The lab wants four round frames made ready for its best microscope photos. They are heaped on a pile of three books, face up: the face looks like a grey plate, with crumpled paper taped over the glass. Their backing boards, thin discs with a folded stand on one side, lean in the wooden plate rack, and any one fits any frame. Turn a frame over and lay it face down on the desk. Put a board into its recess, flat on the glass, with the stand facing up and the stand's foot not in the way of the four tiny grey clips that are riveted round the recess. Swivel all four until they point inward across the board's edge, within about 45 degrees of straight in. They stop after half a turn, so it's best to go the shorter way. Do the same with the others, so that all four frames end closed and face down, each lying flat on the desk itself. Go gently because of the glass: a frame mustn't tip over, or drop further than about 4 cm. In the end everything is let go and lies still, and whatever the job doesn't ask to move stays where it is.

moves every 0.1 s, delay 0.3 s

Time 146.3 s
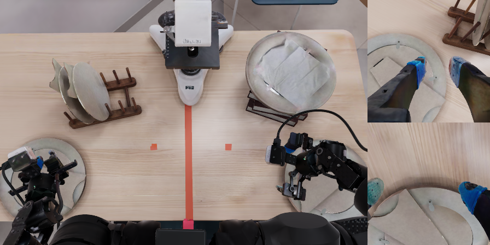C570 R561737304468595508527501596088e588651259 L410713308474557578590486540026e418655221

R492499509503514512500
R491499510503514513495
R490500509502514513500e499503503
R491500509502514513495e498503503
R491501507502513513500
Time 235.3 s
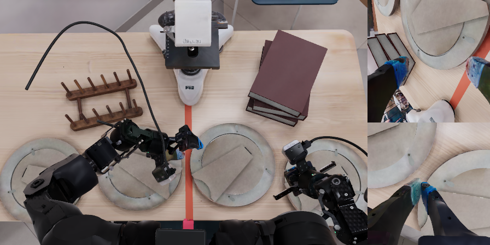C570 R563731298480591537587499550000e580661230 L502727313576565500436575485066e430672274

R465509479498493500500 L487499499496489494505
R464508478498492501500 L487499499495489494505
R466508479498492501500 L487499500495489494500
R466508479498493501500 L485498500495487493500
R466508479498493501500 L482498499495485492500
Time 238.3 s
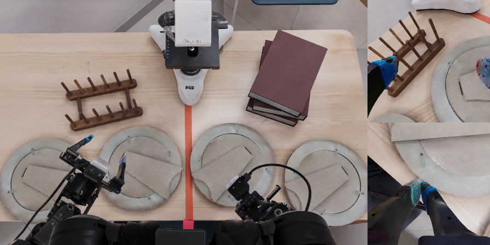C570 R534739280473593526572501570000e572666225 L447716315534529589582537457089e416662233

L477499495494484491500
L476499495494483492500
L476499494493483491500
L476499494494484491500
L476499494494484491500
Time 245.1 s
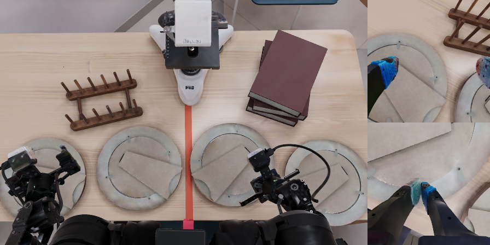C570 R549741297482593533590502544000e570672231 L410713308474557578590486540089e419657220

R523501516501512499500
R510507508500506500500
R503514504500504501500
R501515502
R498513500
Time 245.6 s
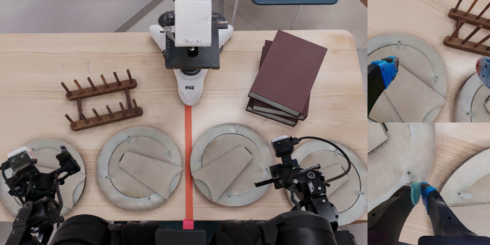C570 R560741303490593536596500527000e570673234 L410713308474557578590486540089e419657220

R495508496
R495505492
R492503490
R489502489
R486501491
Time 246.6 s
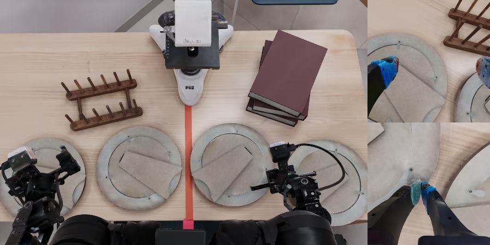C570 R557745301491592537597500523000e567675233 L410713308474557578590486540089e419657220

R485501506
R485501508
R490499506
R496499502
R497490500
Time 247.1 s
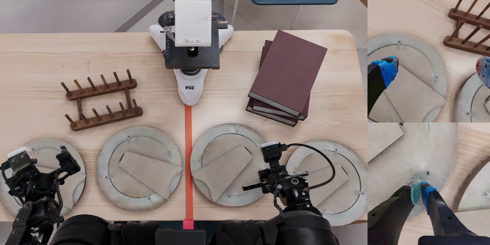C570 R553745301491593537597500524000e565676233 L410713308474557578590486540089e419657220

R497482500
R497486502
R500495502
hold
hold
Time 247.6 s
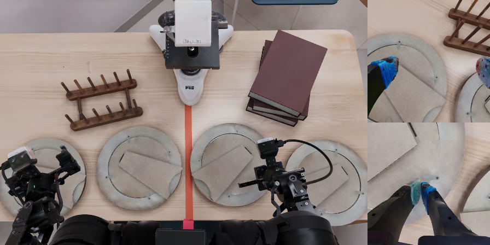C570 R550741302490593536597501524000e565676233 L410713308474557578590486540089e419657220

hold
R495500514
R491500529
R492499526
R490501524
R489503528
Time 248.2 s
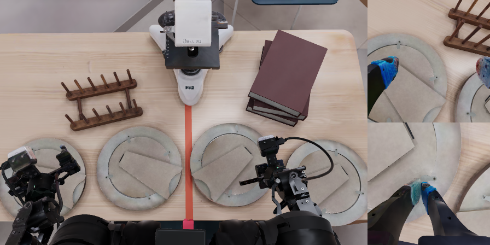C570 R550741305491593536597501524000e565677236 L410713308474557578590486540089e419657220

R486501538
R490500526
R490502523
R488503529
R485500538
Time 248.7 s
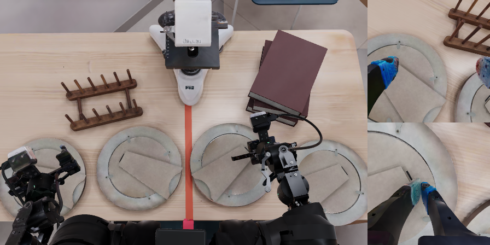C570 R546740320490592537597501523000e561682249 L410713308474557578590486540089e419657220

R490499526
R493506515
R494513512
R493515506
R495511504
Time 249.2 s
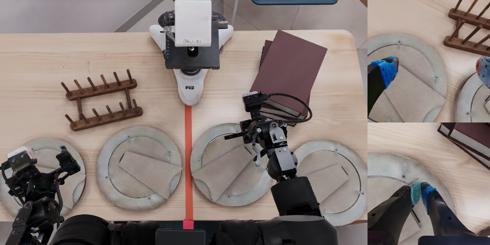C570 R542741333491592537597501523000e556682261 L410713308474557578590486540089e419657220

R494508502
R489503505
R485502503
R484502500
R485502498
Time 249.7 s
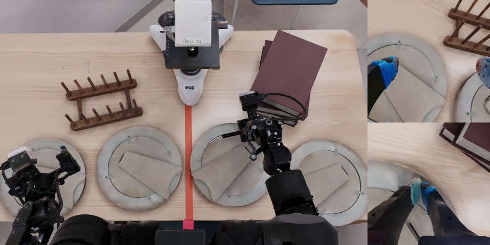C570 R541746335491593537597500523000e553682265 L410713308474557578590486540089e419657220

R484502497
R483502496
R483502494
R487502490
R490503488
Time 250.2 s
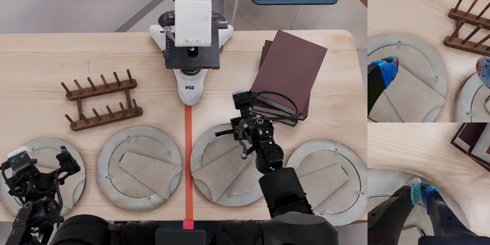C570 R536746336491592538597500523000e550683265 L410713308474557578590486540089e419657220

R494503487
R497503486
R501503485
R504503487
R504500491
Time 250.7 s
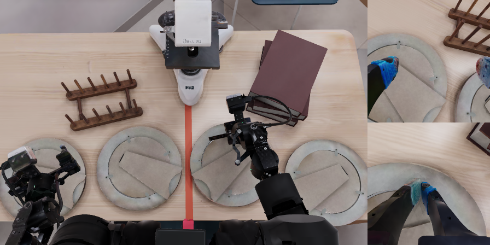C570 R532745333490592538597501524000e550684262 L410713308474557578590486540089e419657220

R502498494
R501490497
R501482499
R501485502
R500494501
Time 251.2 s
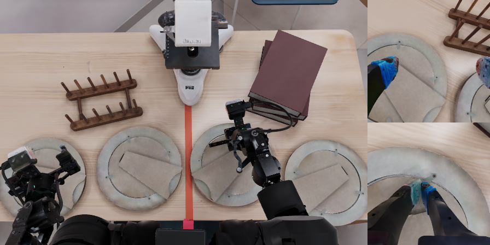C570 R533744328490593536597501525000e551684259 L410713308474557578590486540089e419657220

hold
hold
hold
hold
R491500493
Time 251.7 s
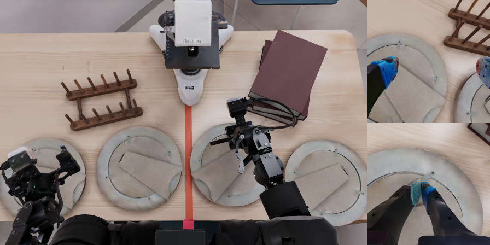C570 R533741329490592537597501525000e552684258 L410713308474557578590486540089e419657220

R481501485
R472501479
R464501476
R468501479
R469501479
R468500478
R468500479
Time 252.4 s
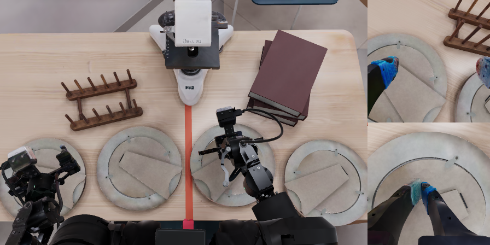C570 R523741320491592537597500523000e548686252 L410713308474557578590486540089e419657220

R468500479
R468500478
R471501481e495500496
R483506489e500500501
R493511497
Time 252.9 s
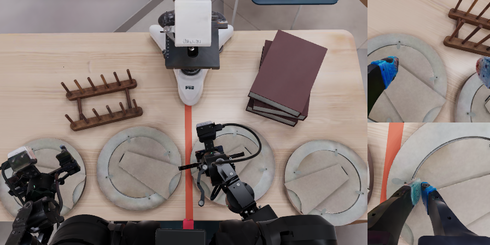C570 R510741310492592537597500523000e544686247 L410713308474557578590486540089e419657220

R500513500
R499510500
R496505505
R492501509
R493500511
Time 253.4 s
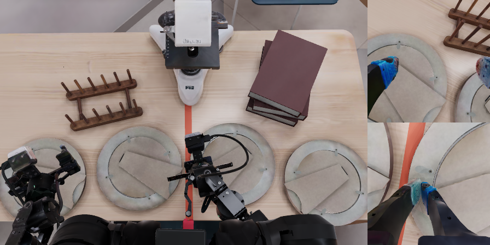C570 R506745306490593536597501524000e542687246 L410713308474557578590486540089e419657220

R495500511e500500515
R499501512e503500515
R502500513
R508501510
R510502508
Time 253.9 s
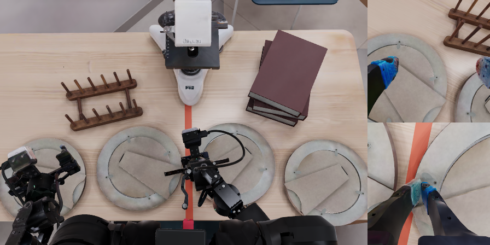C570 R503746310489593536597503523000e541687250 L410713308474557578590486540089e419657220

R513502506
R515501506
R516501504
R516502502
R513502498e513498500
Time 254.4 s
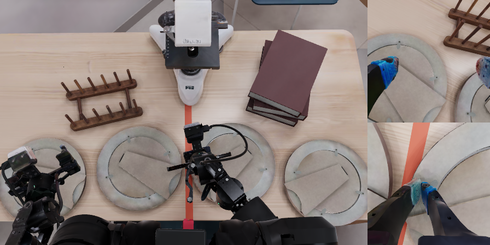C570 R506746314488592536597503525000e543686253 L410713308474557578590486540089e419657220

R510501495e513498498
R507499496
R501497497
R498488498
R499480499
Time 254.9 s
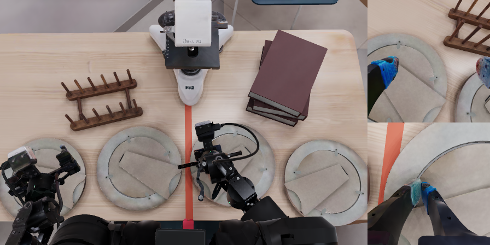C570 R513746314490592537597501523000e547686253 L410713308474557578590486540089e419657220

R498485501
R498495501
hold
hold
R514497499500498500514
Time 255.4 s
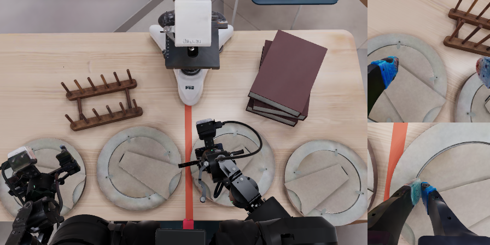C570 R513740314489592537597502523000e550685252 L410713308474557578590486540089e419657220

R528493499501498500514
R525494500501499499510
R524493501502500500522
R528492500502499502522
R540491500502499500512
R525493501
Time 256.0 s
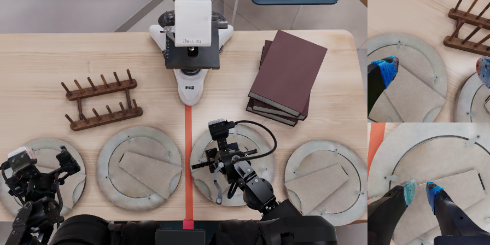C570 R521739313489592537597501526018e556683250 L410713308474557578590486540089e419657220

R522494501502500500521
R527493499502499501521
R540492499502499499512
R525494501
R523495500501499500521
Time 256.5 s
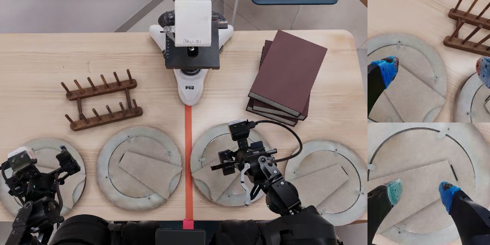C570 R534736312486591538596503528048e565679246 L410713308474557578590486540089e419657220

R528493499501499501521
R540492499502500499511
R525495500
R524496498501499500517
R530494497501499501517
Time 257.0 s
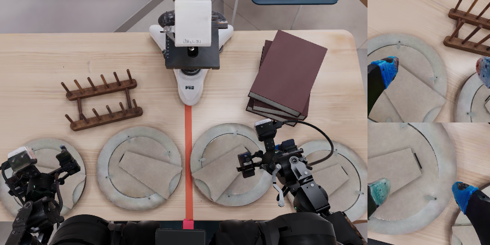C570 R549732312486591540596502529075e573673243 L410713308474557578590486540089e419657220

R542492498501500499509
R526495499
R526495498
R527494497501499500500
R534493497e506489494
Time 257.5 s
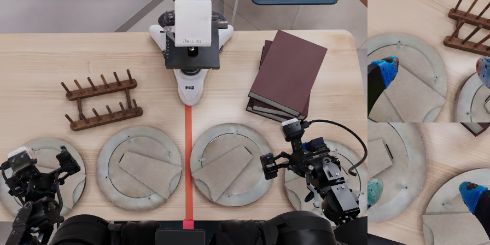C570 R564729312485590542595501531092e580665239 L410713308474557578590486540089e419657220

R526495497501500500500e504492495
R515497499
R513498499
R512497499
R514497499
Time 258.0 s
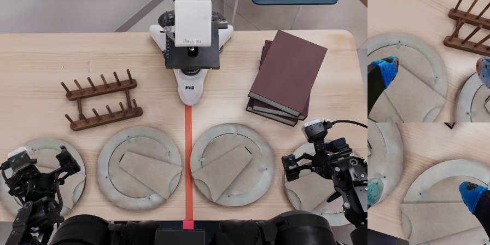C570 R575726310484589543595502532092e583660238 L410713308474557578590486540089e419657220

R512497499
R510498499501500500500
R510498499
R510499499
R509498499
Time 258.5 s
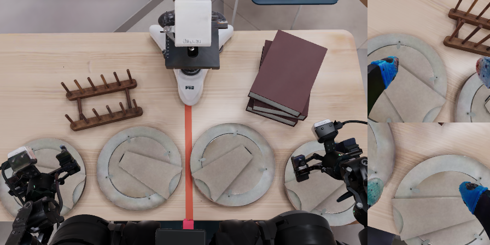C570 R579725310483589543595502532092e584658237 L410713308474557578590486540089e419657220

R507498500
R504499500
R502500500
R502500500
R502500500
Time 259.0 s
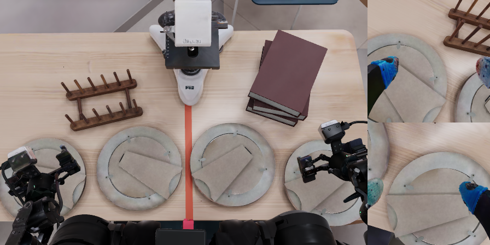C570 R582725309484589543595502532092e585657237 L410713308474557578590486540089e419657220

R502500501
hold
hold
hold
hold
hold
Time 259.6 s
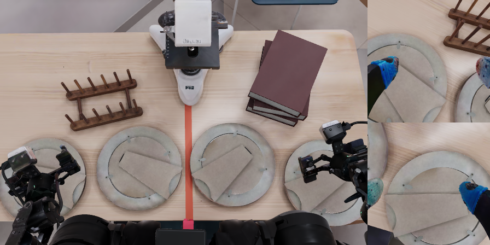C570 R583725309484589543595502532092e585657237 L410713308474557578590486540089e419657220

hold
hold
hold
hold
hold
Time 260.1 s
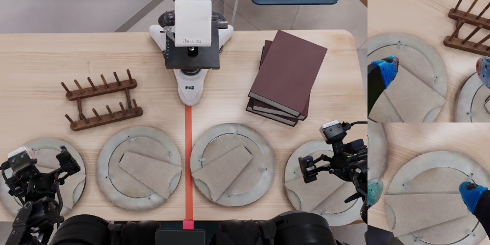C570 R583725309484589543595502532092e585657237 L410713308474557578590486540089e419657220

hold
hold
hold
hold
hold
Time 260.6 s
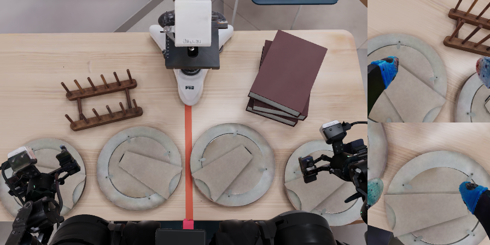C570 R583725309484589543595502532092e585657237 L410713308474557578590486540089e419657220

done
